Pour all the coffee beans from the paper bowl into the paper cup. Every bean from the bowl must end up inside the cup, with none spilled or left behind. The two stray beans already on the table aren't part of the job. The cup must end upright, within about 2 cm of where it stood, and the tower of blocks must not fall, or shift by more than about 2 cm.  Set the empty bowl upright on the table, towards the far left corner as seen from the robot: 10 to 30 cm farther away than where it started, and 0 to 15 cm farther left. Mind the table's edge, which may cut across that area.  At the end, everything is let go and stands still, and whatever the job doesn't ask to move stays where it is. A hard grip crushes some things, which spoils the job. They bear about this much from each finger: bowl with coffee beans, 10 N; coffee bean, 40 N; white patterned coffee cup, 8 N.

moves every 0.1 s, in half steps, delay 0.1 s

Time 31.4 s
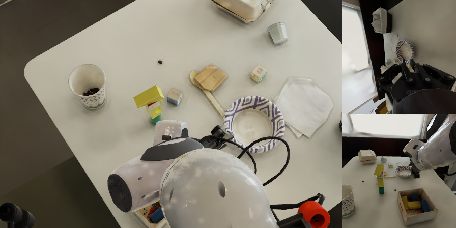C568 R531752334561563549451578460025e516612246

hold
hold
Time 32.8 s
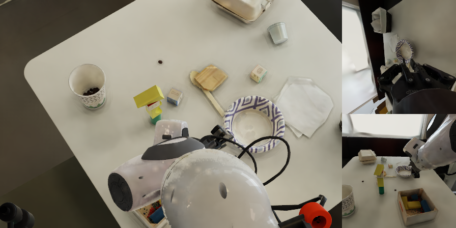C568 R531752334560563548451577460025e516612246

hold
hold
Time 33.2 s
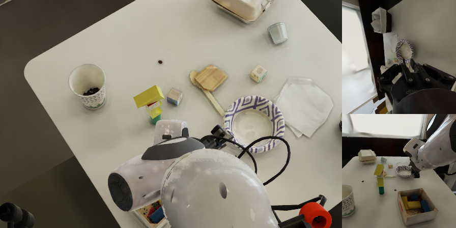C568 R531752334560563548451577460025e516612246

done
